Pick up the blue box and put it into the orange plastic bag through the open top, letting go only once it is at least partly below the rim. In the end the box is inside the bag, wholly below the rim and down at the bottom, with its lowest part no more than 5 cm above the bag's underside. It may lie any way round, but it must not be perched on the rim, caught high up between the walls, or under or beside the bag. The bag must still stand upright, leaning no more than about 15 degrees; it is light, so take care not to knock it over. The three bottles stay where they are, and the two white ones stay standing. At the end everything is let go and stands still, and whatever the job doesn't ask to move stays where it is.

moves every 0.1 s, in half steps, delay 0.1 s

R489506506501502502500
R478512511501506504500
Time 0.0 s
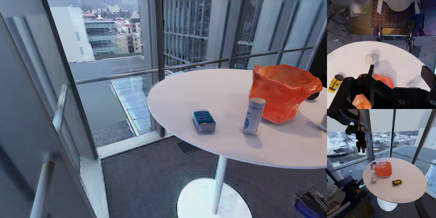C529 R608499335526595483416514447088e657424249

R444530527504514507500
R412546541508522512500
R378564557511528513500
R355576566511534515500
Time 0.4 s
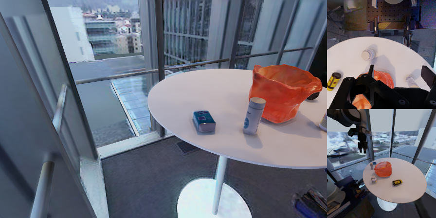C529 R600505339521597486412512454088e654423254

R341584573511536515500
R336588577511536515500
R336592579509534514500
R336594579508532512500
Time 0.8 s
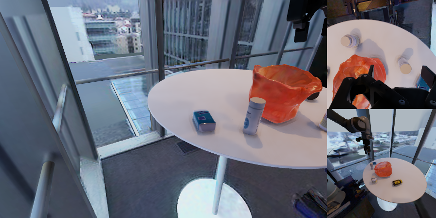C529 R578518350511599491405508470088e645423267

R338600576508530512500
R338604576508528512500
R346612575509526510500
R352616576510524505500
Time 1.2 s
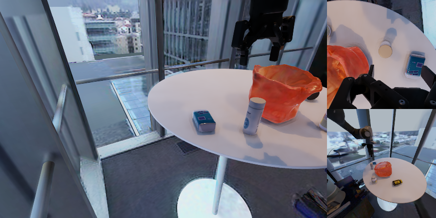C529 R556534360503600494401502484088e634427283

R371618569509522503500
R384618563508518504500
R412608552507514502500
R436596542507512502500
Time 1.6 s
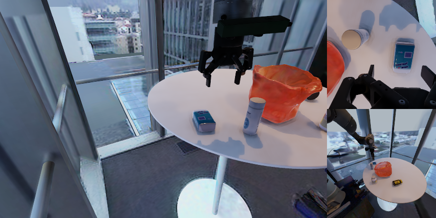C529 R540552367500600497400500493088e623435297

R459570530506508500500
R476546523504506499500
R487522517
R490506516
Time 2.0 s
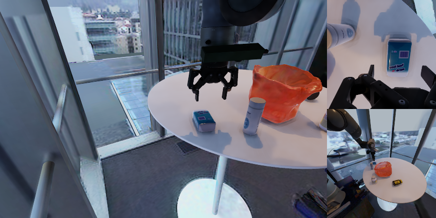C529 R536562369500600497400500496088e618441303

R492498515
R494496513
R495498510
R496500508
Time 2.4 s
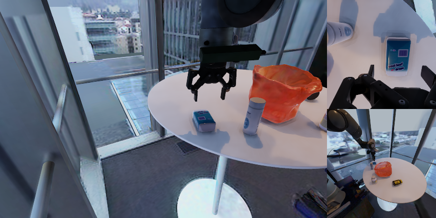C529 R535561370500600498400499496088e617441304

R498502507
R498502507
R498502507
R498502507
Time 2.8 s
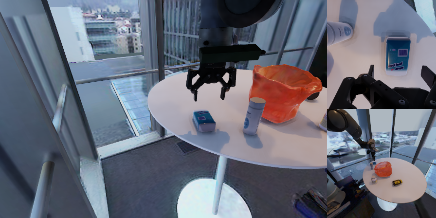C529 R535561370500600499400500496088e617441304

R498500507
R498500507
R497500505
R499502504
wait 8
R496508499
R490518501
R484542503
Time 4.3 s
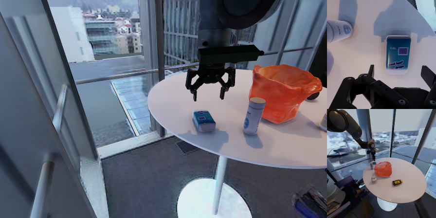C529 R535562371501600499400501497088e616443304

R479564507
R484582507
R488588508
R492578507
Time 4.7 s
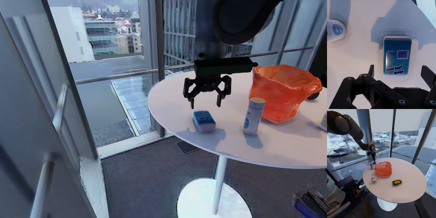C529 R533572371501600499400501497088e613447307

R494564506
R495542504
R495526504
R495512504503500501460
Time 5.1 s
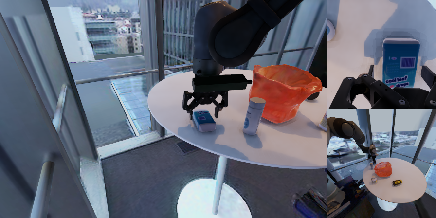C529 R532581371501600499400501496088e610451310

R497502503503500501460
R498498501501500502460
R498498501501500502460
R500498500501500502460
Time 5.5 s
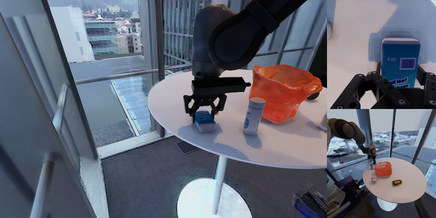C529 R532582372501600500400501496060e609452311

R500498500501500502460
R500498500501500502460
R500498500501500502460
hold
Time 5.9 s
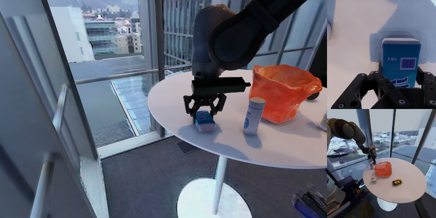C529 R532582372501600500400501496059e609452311

hold
hold
hold
R508484493
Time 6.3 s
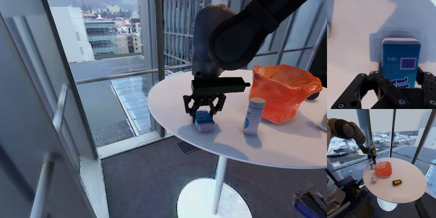C529 R532582372500600500400500496059e610451310

R513468489
R513426489
R513386487
R523344488497482499490
R533314485495466497490
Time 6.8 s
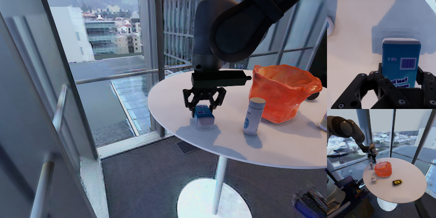C529 R531572374499600503400500495059e613447307

R559312487492448496490
R582320492492438496490
R612352501491428499490
R635382507491424499490
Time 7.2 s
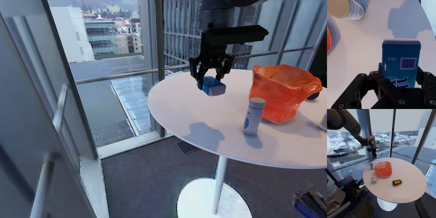C529 R539545377500600504405501468059e622437300

R653418511491420499490
R660440513491418499490
R661460511491416499490
R661472511493416498490
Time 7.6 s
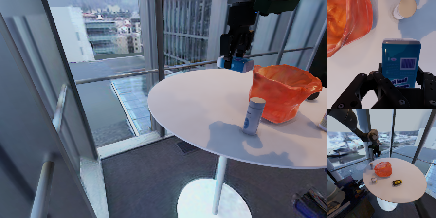C529 R562535385500600503425502433059e632431294

R664482512493418498490
R663488516494420500490
R651494518494428502490
R638496518495434504490
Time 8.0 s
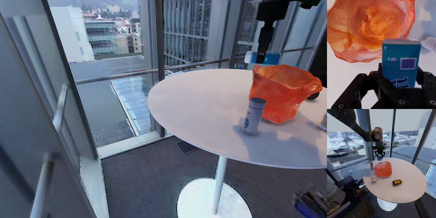C529 R588534390503600501457502410059e639428290

R612498514497448505490
R588498513498458507490
R558496504500470506490
R536494501500478506490
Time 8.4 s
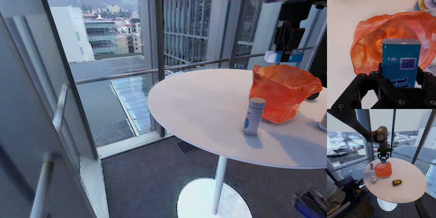C529 R605535395503600500477501403059e643427289

R513492494500486506490
R499490492500490506490
R495490491500494506490
R493490492500496506490
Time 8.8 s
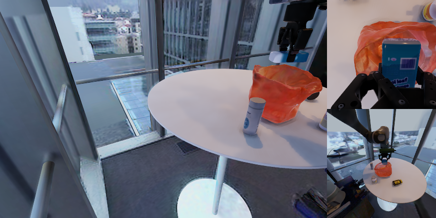C529 R608535395503600500482500402059e643427289

R493490492500496506490
R493490492500496506490
R493490492500496506490
R493490492500496506490
R493490492500496506490
R495490491
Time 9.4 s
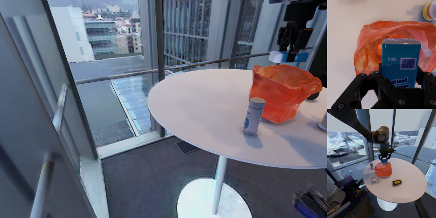C529 R607535395502600500483500401059e643427289

R498492494
R501496496
hold
hold
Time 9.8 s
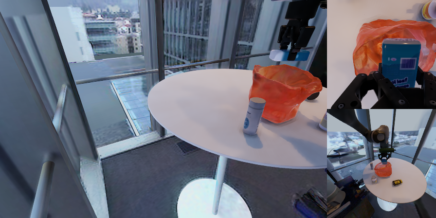C529 R607534394500600500484500401059e644426287

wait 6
R492502502
R487506504
R484524509500498500490
R481542513
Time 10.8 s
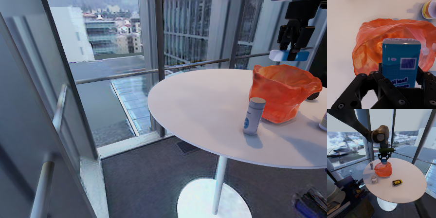C529 R606534394500600500484500401059e644427288

R486574515
R490598514
R494616513
R497624511
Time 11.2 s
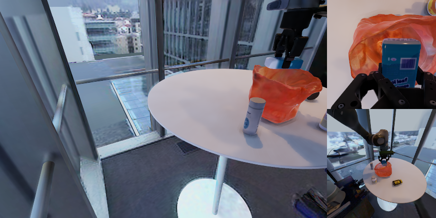C529 R604545395499600500485500401059e643428293

R501624510
R504622511
R509610510
R514600510502500493490
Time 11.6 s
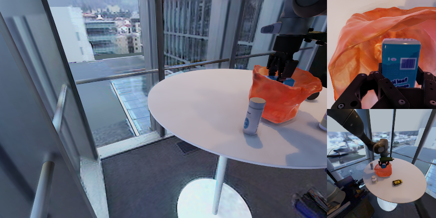C529 R603562394497600499486499401059e641432301

R514584510502500493490
R512570511502502493490
R509552510500502494490
R508538510500502494490
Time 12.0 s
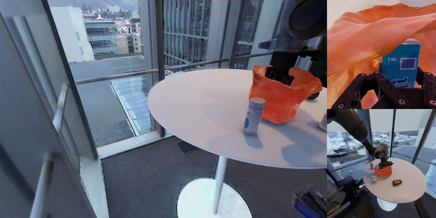C529 R604572394498600500486499401059e640435306

R508524510502502493529
R508516512502502493529
R508512512502502493529
R508512510500502494522
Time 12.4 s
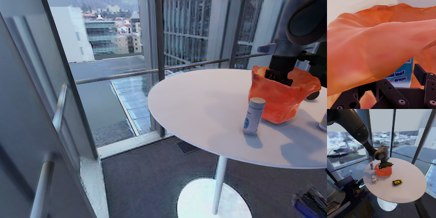C529 R604574394498600500486499401075e640436308

R508512510500502494512
R507512508500502494500
R507512508500502494500
R507512508500502494500
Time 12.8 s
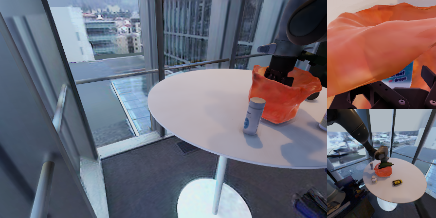C529 R604574394498600500486499401088e640436308

R507512508500502494500
R507512508500502494500
R505512509
R502510508
R498506507
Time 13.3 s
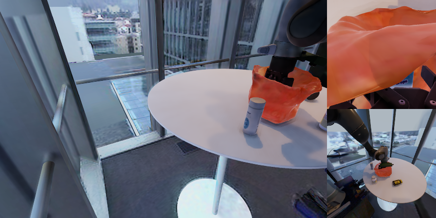C529 R606575395500600500485500401088e640437308

R499492503
R499480498
R501448496
R500420494
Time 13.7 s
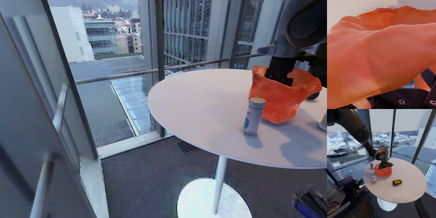C529 R606574396499600501485501401088e640436307

R501376491
R500346487
R498326482
R495320478
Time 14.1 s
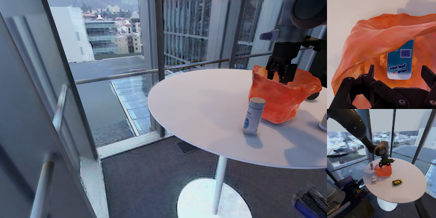C529 R607557398501600502484503401088e641432299

R492328475494498502500
R491340473495496504500
R490378476493496504500
R490412476493496504500
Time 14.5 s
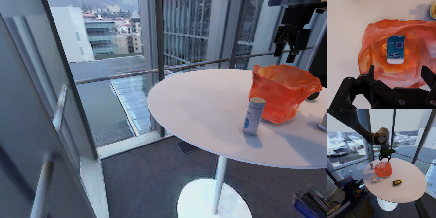C529 R607532397502600504483504401088e643427289

R489452478491496505500
R487478481490494503500
R487492481490494503500
R486494483493494504500
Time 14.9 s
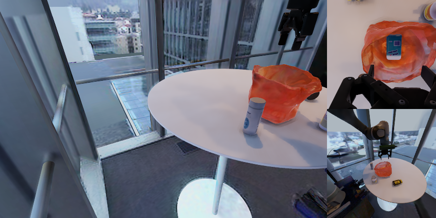C529 R607527397502600503483504401088e644426286

R486494483493496504500
R486494483493496504500
R487494485493496504500
R487494485493496504500
R486494483493496504500
R487494485493496504500
R486494483493496504500
R486494483493496504500
R487494485493496504500
R487494485493496504500
R487494485493496504500
R487494485493496504500
R487494485493496504500
R489494487493496504500
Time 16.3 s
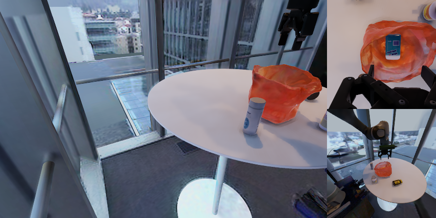C529 R607527396501600502484502401088e644426286

R493494492
R496496495
hold
hold
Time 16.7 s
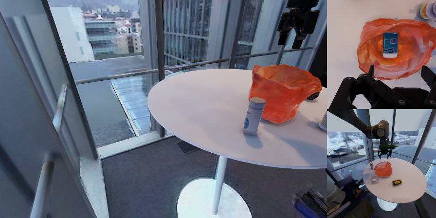C529 R606526395500600500485500401088e644426286

hold
hold
hold
hold
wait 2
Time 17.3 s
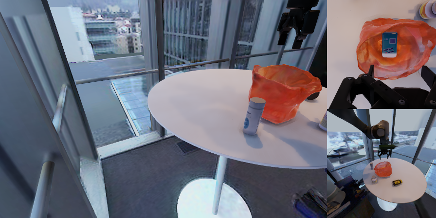C529 R606526394500600500485500401088e644426286

hold
hold
hold
hold
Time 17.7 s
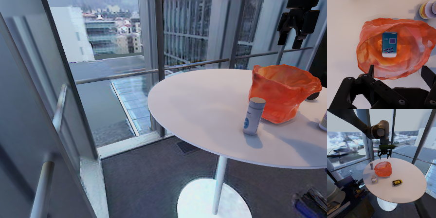C529 R606526394500600500485500401088e644426286

hold
hold
hold
hold
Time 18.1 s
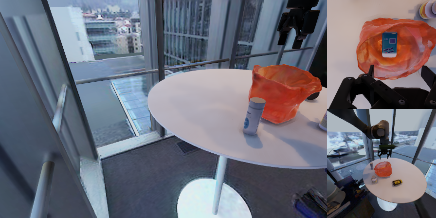C529 R606526394500600500485500401088e644426286

done
